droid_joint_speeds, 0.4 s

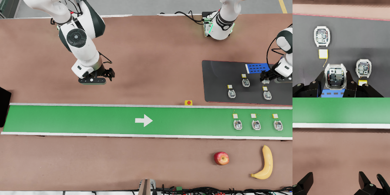R joints 27 4 5 -125 0 130 33, 453 -226 202, 0 0 -100, 1 -100 0, 89. L joints 11 3 14 -147 -2 151 26, 404 726 89, 0 1 -100, 2 -100 -1, 42. Camera 859 22 1055, -33 -1 -94, 0 100 -2

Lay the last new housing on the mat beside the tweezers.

[0.00, 0.00, 0.00, 0.00, 0.00, 0.00, 0.00, 0.00, 0.19, 0.19, 0.05, 0.24, -0.10, -0.06, 0.31, 0.99]
